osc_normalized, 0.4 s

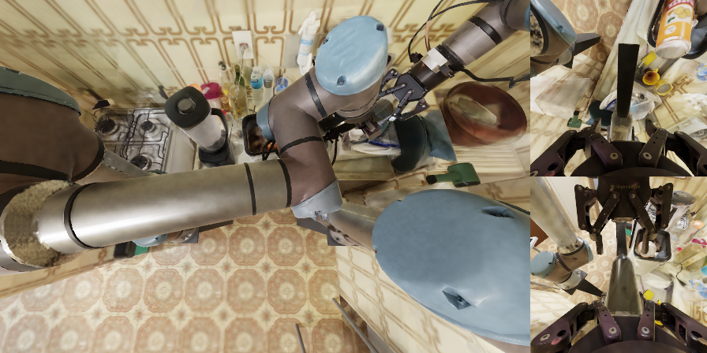R 367 -360 424, -21 40 -89, 89 46 0, 63. L 328 -282 455, 30 -55 -78, 88 47 0, 87. Camera 52 -18 833, 25 1 -97, 1 -100 -1

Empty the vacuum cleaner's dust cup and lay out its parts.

[0.005, -0.006, 0.006, 0.000, 0.000, 0.000, 0.49, -0.009, 0.010, 0.019, 0.000, 0.000, 0.000, -1.00]
